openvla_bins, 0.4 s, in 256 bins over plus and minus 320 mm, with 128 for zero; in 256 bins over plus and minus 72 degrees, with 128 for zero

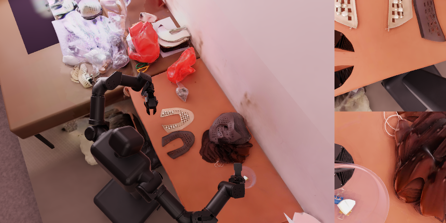R 459 449 1690, 12 5 99, 99 0 -12, 6. L -120 11 1880, -1 72 69, -99 11 -12, 23. Camera 1754, 0 -45 -89

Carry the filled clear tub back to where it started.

128 129 130 128 128 128 3 128 128 128 128 128 128 66
